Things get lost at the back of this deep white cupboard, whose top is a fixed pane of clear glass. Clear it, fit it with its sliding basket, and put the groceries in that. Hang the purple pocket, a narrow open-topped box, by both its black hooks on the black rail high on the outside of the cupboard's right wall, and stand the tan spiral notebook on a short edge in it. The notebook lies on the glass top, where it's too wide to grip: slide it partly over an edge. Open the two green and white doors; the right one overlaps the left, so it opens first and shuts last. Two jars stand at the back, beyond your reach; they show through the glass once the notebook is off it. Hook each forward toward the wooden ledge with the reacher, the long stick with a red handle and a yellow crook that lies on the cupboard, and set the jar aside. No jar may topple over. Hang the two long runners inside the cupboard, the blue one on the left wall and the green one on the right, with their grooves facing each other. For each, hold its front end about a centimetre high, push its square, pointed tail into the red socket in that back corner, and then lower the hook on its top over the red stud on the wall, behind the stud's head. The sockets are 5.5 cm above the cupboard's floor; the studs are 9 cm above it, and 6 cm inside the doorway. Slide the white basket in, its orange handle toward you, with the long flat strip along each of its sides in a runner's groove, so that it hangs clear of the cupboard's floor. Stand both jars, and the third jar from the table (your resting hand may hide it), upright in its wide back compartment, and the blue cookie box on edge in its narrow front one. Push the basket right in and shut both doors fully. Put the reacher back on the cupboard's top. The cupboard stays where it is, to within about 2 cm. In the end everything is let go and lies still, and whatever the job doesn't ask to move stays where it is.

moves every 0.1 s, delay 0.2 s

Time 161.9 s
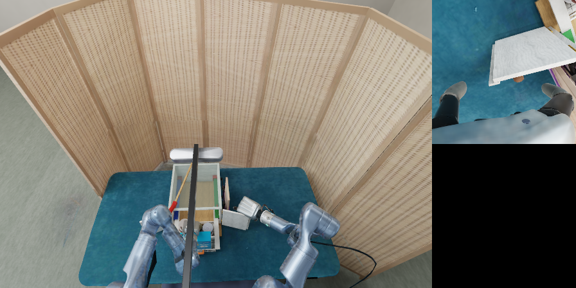C546 R541755380509597523413496550095e584657326 L478780359509598484496516599045e450686345

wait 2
R492508490501498499500 L500500500500500500534
R485516481502495499500 L500500500500500500534
R479521475501494501500 L500500500500500500527
R481520476503494501500 L500501499500500500507
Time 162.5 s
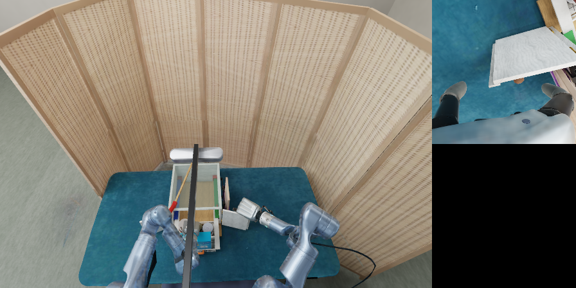C546 R540757378510596526412497548095e585659327 L478780359509598484496517599056e450686345

R483518477502495502500 L491490499500499500529
R485516479502495502500 L481478499500499500528
R488512484502496501500 L480477499500499500516
R487515480502496501500 L477483495500493501505
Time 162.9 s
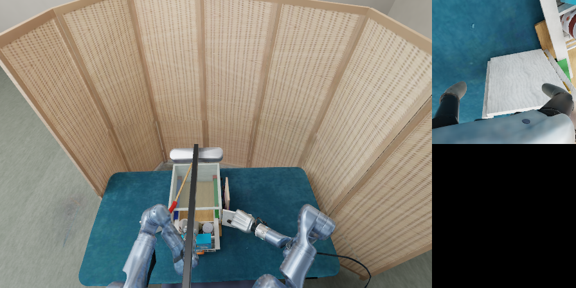C546 R533765369508595530408495540095e587669330 L476777359509598485495516599088e448685345

R485518477503494500500 L473484494501487501500
R483521473503494500500 L469490496502485501500
R484520474503494500500 L469498496502484500500
R483520473503494501500 L469511494501487499500
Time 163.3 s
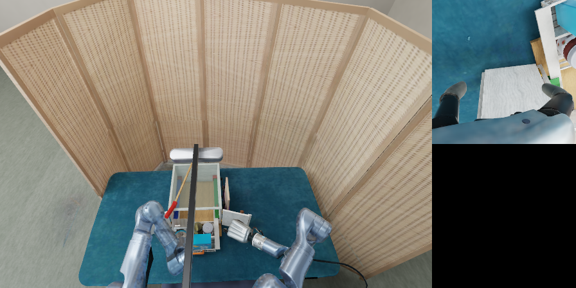C546 R528772361506593536405493532095e589679332 L465769358510599488482514597094e444681345

R483519475504494500500 L473519494501491498500
R480520476504494500500 L473526493499493498500
R479519478504495500500 L475528494499495497500
R476519480504495500500e498536493 L475530494499496495500
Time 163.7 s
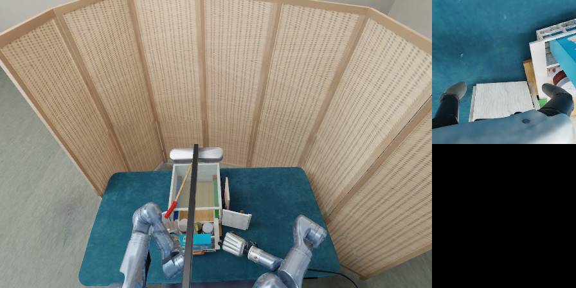C546 R522780351503591542403492523095e589693332 L454774356516598493466512593094e440687346

R474518483504495501500 L473530492498496495500e480518499
R472518486505496500500 L472530492498497495500e478516498
R470518488505496500500 L473529493499498495500
R469519491504497500500 L469528492499497494500
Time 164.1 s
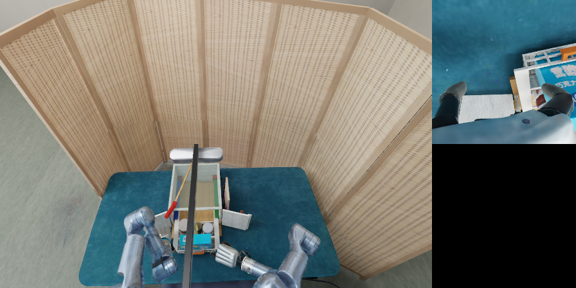C546 R512787343500587549401491515095e588707330 L446785355525597495462515591094e431695346

R470519494505498499500 L468526493499498493500
R470519496506498499500 L463521493499498492500
R470519497506498499500 L460517494500498491500
R477522501504499499500 L456509494501498491500
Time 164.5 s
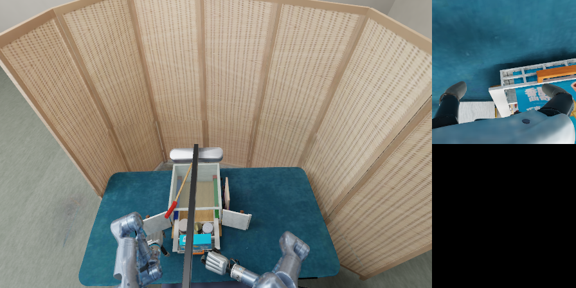C546 R500795340498583556401492509095e581720327 L437794354538592497463518591094e419700342

R483525505503500500500 L456502494502498491500
R492519510 L457495496503498491500
R496509512 L459492496503499491500e460482474
R498500513500500500500 L460487499504500492500e464480474
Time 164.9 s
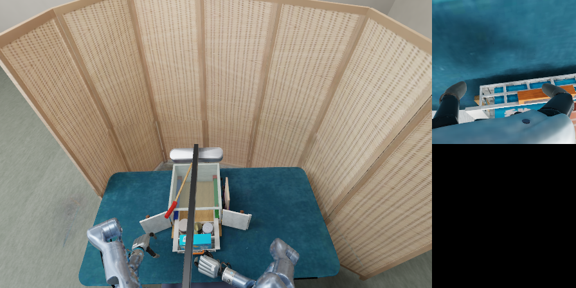C546 R493803341499579561401492508095e574730324 L426796353552585501465520591094e404698336

R497496511499501500500 L460485500504500491500
R498494509498502499500 L463483504506502490500
R498492511499503499500 L462484507507503491500
R499492520499506500500 L467492513508506491500
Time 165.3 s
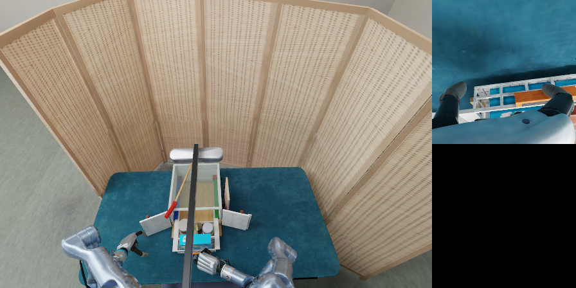C546 R491805344499580560401492508095e573730326 L413789353566574507469519593094e390691326

R499493527498508500500 L471500517509509491500
R500494536496510499500 L479512521510511491500
R500496540495511498500 L483519524510513492500
R501497541494512498500e496491509 L490513516507509497500
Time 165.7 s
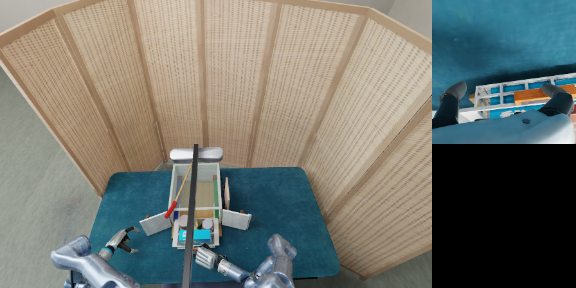C546 R490803350504583556401495515095e572727328 L402786358581558508481513597094e384695318

R500498538493512499500e494491509 L492504509504504502500
R498498536493512499500 L497500503
R498498535493511499500
R499498522496507500500
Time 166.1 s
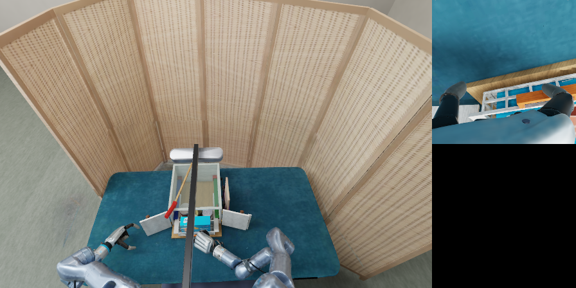C546 R489802366515587547405499531095e570723332 L398790363584553504491506599094e384708313

R499499518497505500500
R498500518496505500500
R498498520496506500500
R499498516498505500500
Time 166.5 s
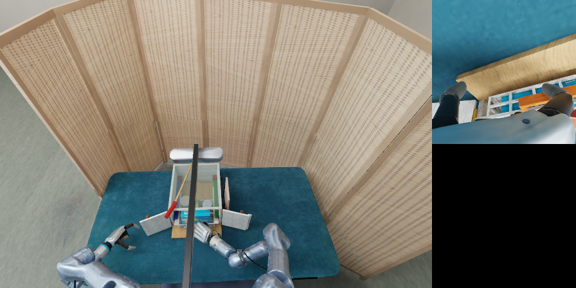C546 R488802375520590539409503541095e566720336 L398790363584554504491506599095e384708313

R499498513498504500500
R499499511498503500500
R499499510499503500500
R500498509
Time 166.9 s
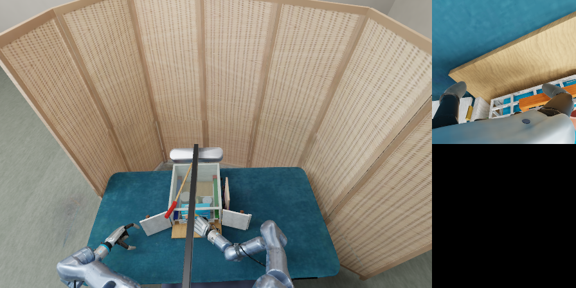C546 R488802380522592533411505546095e563718338 L398790363584554504491506599095e384708313

R500498509499502500500
R499499509499503500500
R500498509499503500500
R500498506
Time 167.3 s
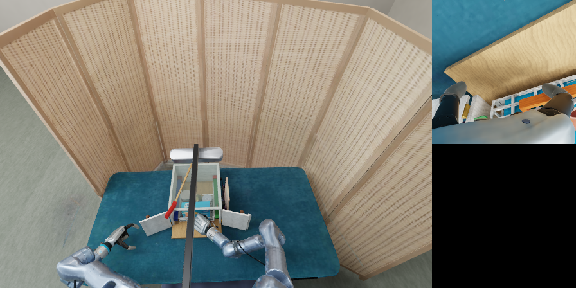C546 R487801383523592531413506549095e561717339 L398790363584554504491506599095e384708313

R501498505
R501498504
R501498504
R501498504
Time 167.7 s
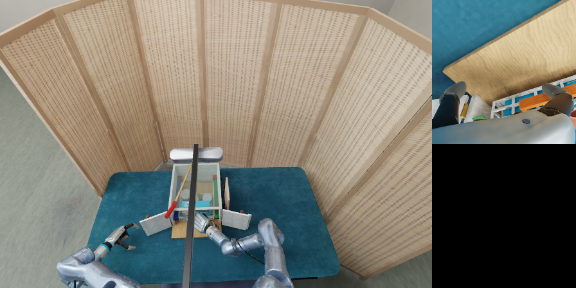C546 R487802384524593529414507550095e560717339 L398790363584554504491506599095e384708313

R501498504
R501498504
R501498503
R501499502
R501499502
R501499502
R501499502
R501499502
R500499502
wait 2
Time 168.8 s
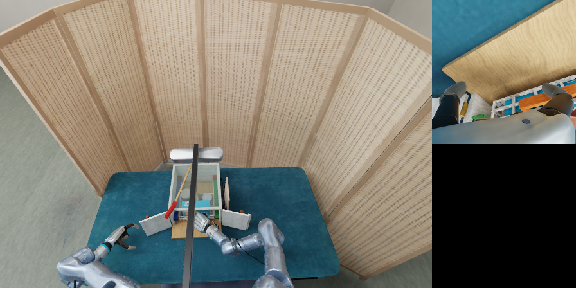C546 R487801385524592530414506550096e560717339 L398790363584554504491506599095e384708313

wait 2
R503495487 L513500505
R506490473 L527500511
R515496467496502506500 L534499504501500498500
R523501471494505510500 L530500493
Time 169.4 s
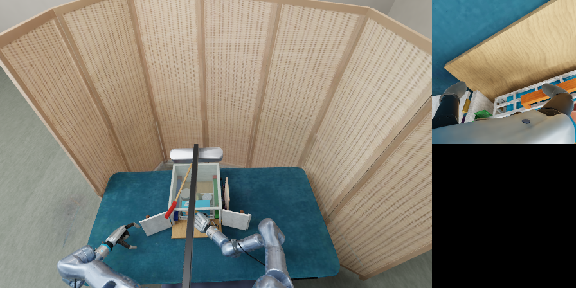C546 R488799383524592531414505551096e563717339 L401790365583555504491506599095e384707315

R532503479494506512500 L524501480501498498500
R531504479494506514500 L521500472503498498500
R534505480494506514500 L521501469503498498500
R531505478492505515500 L523501471503499498500
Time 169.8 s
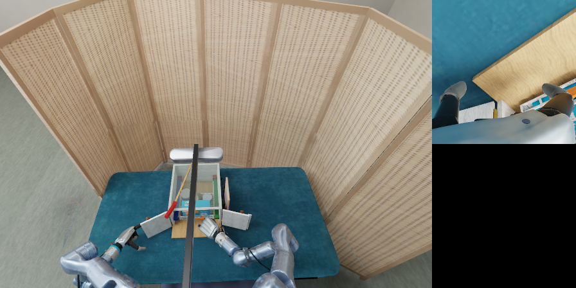C546 R498797374511597523419495558096e576719332 L411790361583555506491503600095e386706317

R532504478492505514500 L527500475503498497500
R533503478493505513500 L530500477503498498500
R533502479492505512500 L533500481503498498500
R533501480492505512500 L534500484504498497500
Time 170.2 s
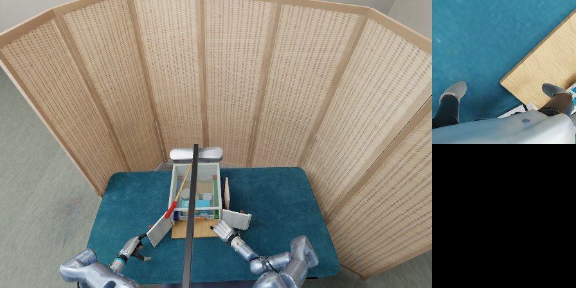C546 R509798369492599514426485566096e589719321 L419791351583555510489499599095e385711313

R533500482491506512500 L535500489504498498500e504519489
R533500482491506512500 L535499493503498498500e506518490
R534499485491506512500 L536499498503498497500
R535499487490506511500 L537500501504499498500
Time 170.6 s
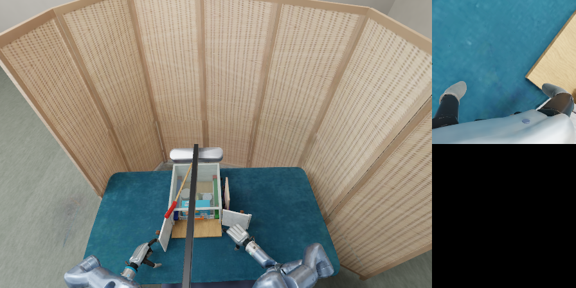C546 R524796362470596503438479576096e599714312 L435792344583554514488493599095e387719309

R535499490490506511500 L536500506504499499500
R535499492490507511500 L535499509504498498500
R536499495489507510500 L534498514504498498500
R536498498489507511500 L533499517504499499500
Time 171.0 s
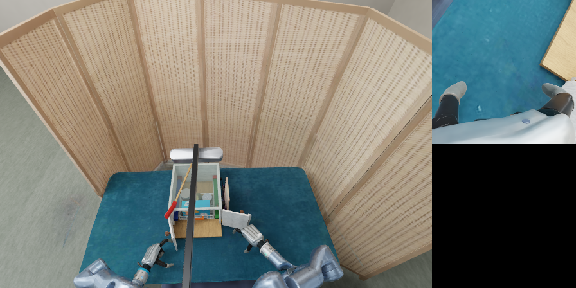C546 R536794360454589494449479583096e603709309 L447793345583553517487489598095e392726308

R536498503489506510500 L531500522504499499500
R534499505489506510500 L529500524504499499500
R531498510488507511500 L525500527505499499500
R528499512488507511500 L522500529505499499500
